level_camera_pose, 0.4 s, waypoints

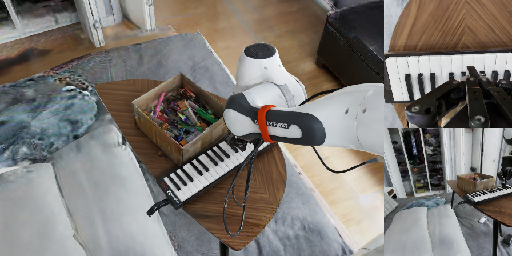R 147 883 649, 0 100 0, -81 0 -58, 0. Camera 973, 1 78 63, 100 -1 0
R537721412500600500419500442000

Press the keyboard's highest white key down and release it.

R554721425500600500421500439000
